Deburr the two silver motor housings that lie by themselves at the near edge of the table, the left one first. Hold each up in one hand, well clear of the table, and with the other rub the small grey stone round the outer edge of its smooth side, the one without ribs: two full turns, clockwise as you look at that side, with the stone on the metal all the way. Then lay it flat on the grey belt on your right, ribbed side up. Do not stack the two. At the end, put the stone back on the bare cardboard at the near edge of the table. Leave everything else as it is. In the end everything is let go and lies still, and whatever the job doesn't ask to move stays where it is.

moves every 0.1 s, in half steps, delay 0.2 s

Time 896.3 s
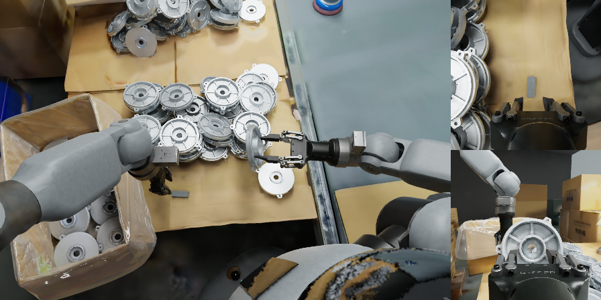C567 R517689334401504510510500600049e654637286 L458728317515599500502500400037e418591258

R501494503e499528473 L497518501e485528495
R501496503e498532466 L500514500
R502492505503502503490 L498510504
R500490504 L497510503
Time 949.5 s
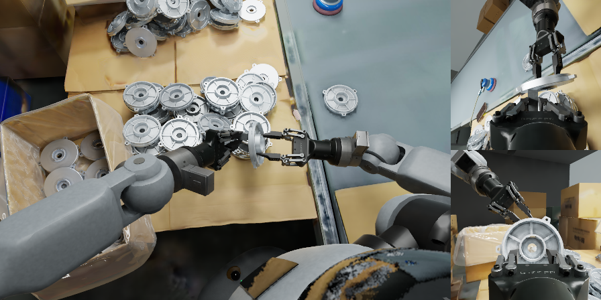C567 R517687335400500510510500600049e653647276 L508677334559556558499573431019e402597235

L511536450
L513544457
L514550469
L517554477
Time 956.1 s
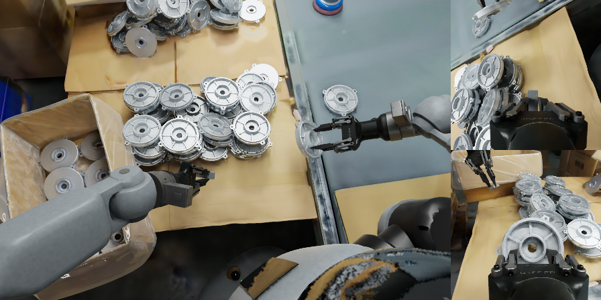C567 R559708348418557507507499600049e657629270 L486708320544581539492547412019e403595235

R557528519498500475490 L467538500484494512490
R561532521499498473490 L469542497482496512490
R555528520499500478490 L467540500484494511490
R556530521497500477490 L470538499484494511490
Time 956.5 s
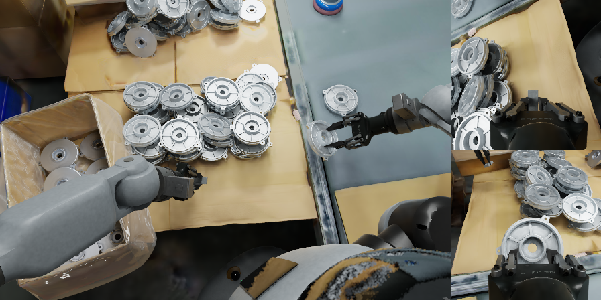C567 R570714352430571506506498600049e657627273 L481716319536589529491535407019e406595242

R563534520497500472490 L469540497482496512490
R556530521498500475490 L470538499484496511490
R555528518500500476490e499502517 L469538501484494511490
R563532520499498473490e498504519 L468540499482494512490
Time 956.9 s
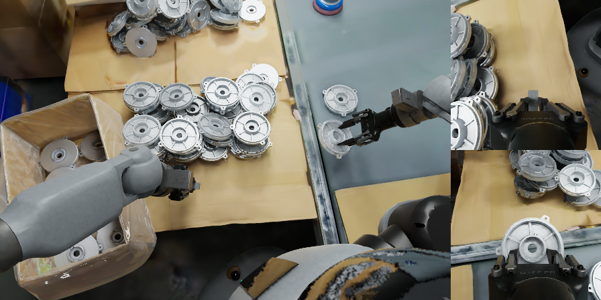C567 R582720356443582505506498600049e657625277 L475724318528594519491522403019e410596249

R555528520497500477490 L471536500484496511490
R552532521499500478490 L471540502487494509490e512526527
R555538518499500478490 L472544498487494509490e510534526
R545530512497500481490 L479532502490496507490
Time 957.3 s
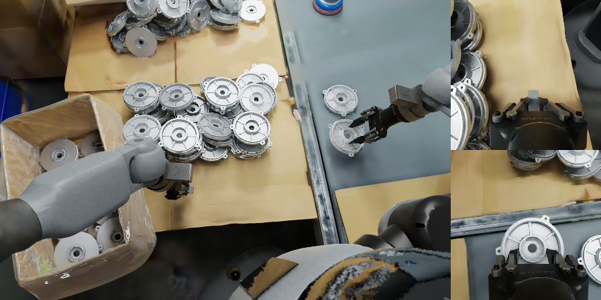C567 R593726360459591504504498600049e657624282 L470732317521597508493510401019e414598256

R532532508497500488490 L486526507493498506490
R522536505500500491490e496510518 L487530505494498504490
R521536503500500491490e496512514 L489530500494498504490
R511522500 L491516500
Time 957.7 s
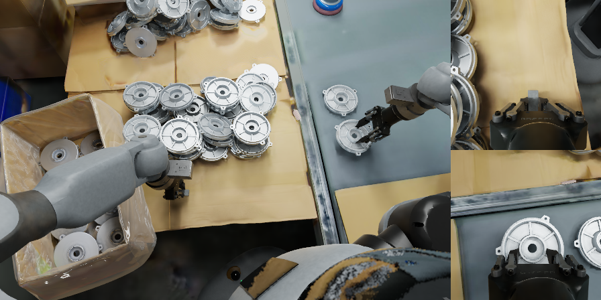C567 R601733363469595503504498600049e656623287 L466739316516599502495503400019e416603260

R505518502 L495512502e495522498
R504520502 L495514502e491526496
R503518499 L499512502
R503514499 L499506506
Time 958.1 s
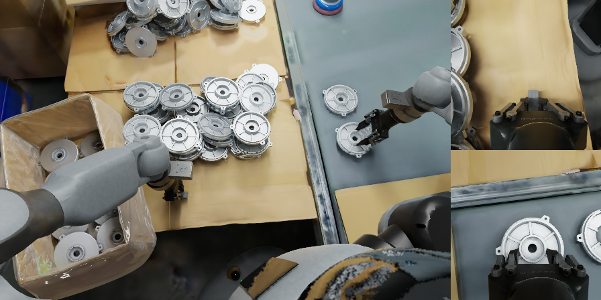C567 R603737363472596503504498600049e656624289 L465743316515599500495501400019e416607262

R503514499 L498506505
R502512501 L499506506
R502510501 L500506504
R502510501 L500506504
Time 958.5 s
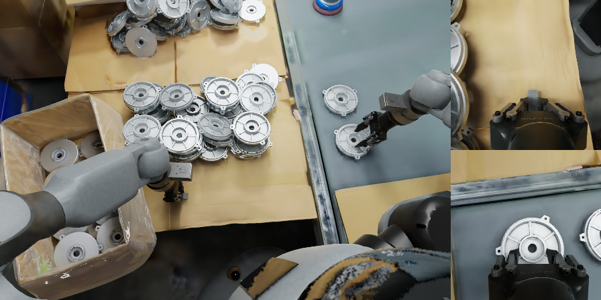C567 R603740363472596503504498600049e655624290 L465745315515599500496500400019e416609261

R503512499 L498508504
R503508499498500499514 L498506504499500502518
R502502501498500499513 L498502504499500502518
R502502501501500498511 L498500504499500502515e497508497
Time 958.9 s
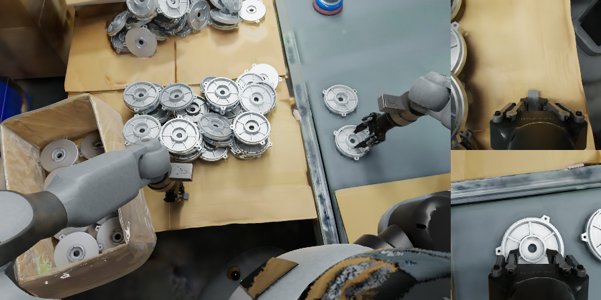C567 R603742363471596502504499600049e655624291 L465747316515599500495500400020e416610262

R505502498 L497500501500500500505e495508496
R503502497
R503502497
hold
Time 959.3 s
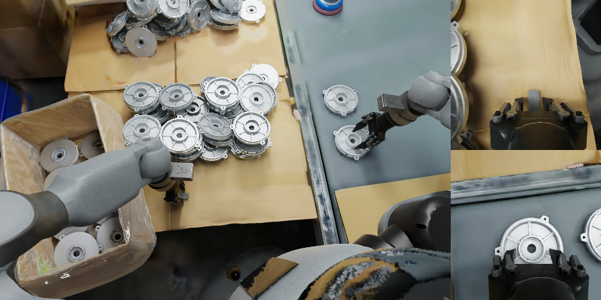C567 R603742363472596503504498600061e655624291 L465747316515599500495500400035e416611262

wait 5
R500470500 L500470500
R500440500 L500440500
R495424506 L505420504
R496424505 L506424501
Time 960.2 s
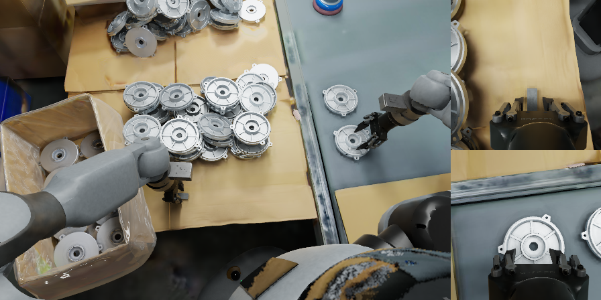C567 R604739362473596502504499600061e655624289 L464743316514599499496500400035e415609261

R498424505 L507426499
R498426505 L507424499
R498456505 L505454498
R498484504 L504486500e494500493
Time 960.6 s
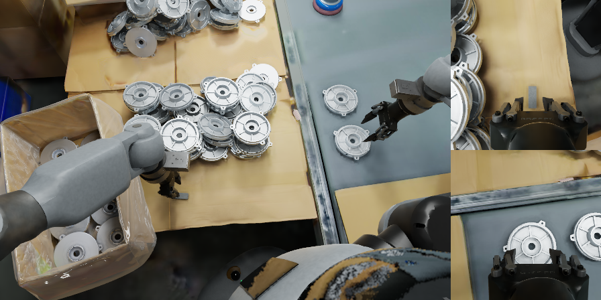C567 R603722362472596502504499600061e657624283 L464726316514599499496500400035e414599257

L504500495
L505498498
L504498500
hold
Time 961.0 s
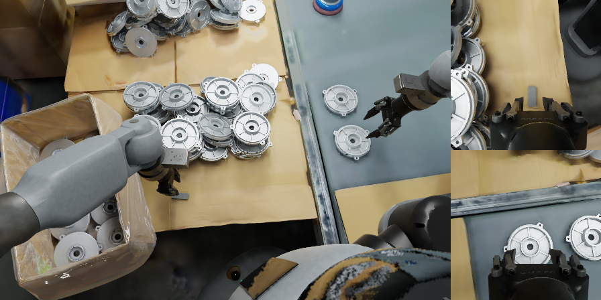C567 R603720363472596503504498600061e657624282 L464724316514599500496500400035e413598255

hold
hold
hold
hold
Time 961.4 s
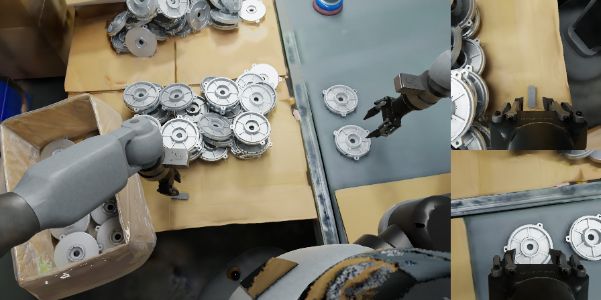C567 R603720363472596503504498600061e657624282 L465724316515599499495500400035e413598255

hold
hold
hold
hold
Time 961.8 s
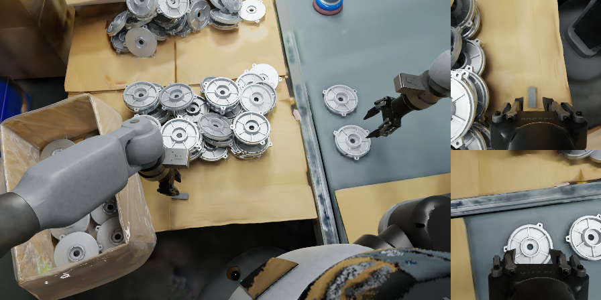C567 R603720363472596503504498600061e657624282 L465724316515599500495500400035e413598255

hold
hold
hold
hold
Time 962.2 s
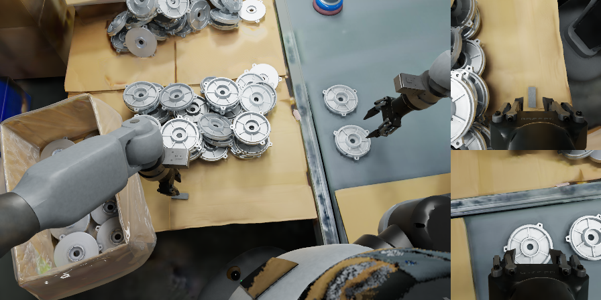C567 R603720363472596503504498600061e657624282 L465724316515599500495500400035e413598255

done
